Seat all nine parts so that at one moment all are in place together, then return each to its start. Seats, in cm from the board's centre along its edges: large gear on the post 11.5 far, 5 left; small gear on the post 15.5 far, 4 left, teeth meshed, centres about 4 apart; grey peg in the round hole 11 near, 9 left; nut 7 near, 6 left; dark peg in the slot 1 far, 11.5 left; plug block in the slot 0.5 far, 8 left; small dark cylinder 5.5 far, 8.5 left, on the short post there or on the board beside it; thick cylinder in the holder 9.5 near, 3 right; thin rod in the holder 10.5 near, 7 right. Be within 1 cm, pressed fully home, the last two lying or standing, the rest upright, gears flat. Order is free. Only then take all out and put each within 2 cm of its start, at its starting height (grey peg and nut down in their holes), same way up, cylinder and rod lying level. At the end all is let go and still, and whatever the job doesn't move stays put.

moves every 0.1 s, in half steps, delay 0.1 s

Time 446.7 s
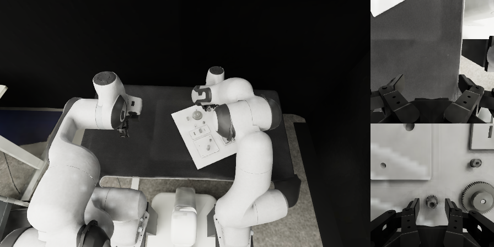C561 R536789438500600499409500460042e547656344 L436719368500600501497501400085e431635249

hold
hold
hold
hold
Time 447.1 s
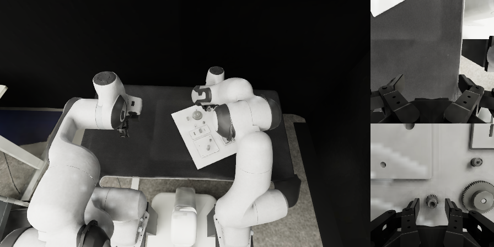C561 R536788438500600500409500460042e547656345 L436719368500600501497501400085e431635249

hold
R500500498502500500460
R500500498502500500460
R500500498500500500460
R502502496500500500475
